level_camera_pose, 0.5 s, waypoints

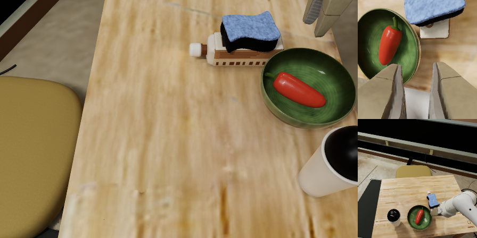R 278 441 451, -19 92 -34, 2 35 94, 46. Camera 559, 0 88 47, 100 0 0
R569610363481592466502535594046

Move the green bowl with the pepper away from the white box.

R566625358481592467502535594044
